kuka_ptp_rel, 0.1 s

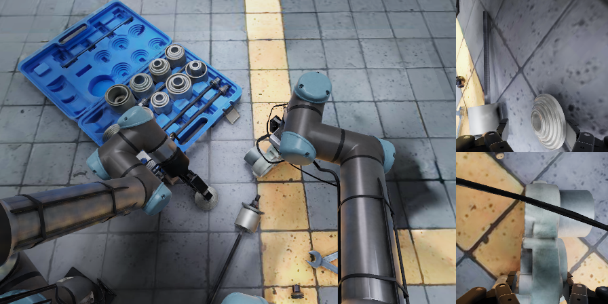R joints 104 -46 66 -110 -90 30, 707 11 70, -1 1 -100, 27 96 1, 57. L joints 78 -68 127 -150 -135 -2, 448 155 46, -12 -70 -71, 12 70 -71, 71. Camera 322 -9 849, 33 20 -93, 51 -86 0

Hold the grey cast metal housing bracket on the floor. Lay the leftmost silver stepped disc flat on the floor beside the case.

R: GRIP(17.2)
L: GRIP(78.4)
